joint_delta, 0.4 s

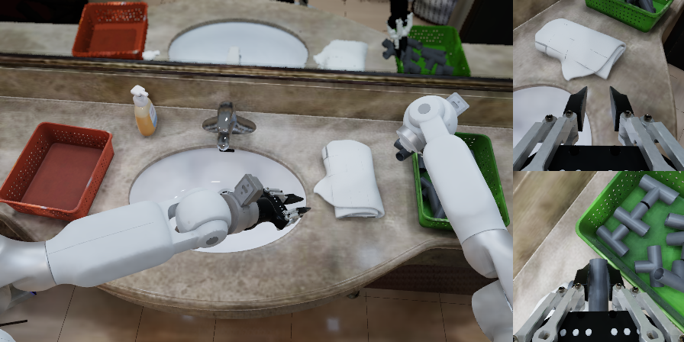R joints 3 63 -23 46 116 -22 63, 765 -361 110, 47 -22 -86, -73 -64 -24, 22. L joints -2 -52 56 -98 -67 28 -8, 554 -80 141, 48 -66 -58, -81 -59 0, 29. Camera 63 -14 1001, 55 5 -83, 8 -100 0

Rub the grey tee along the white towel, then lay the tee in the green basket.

R511470540458563502621493 L486590510397481496491512
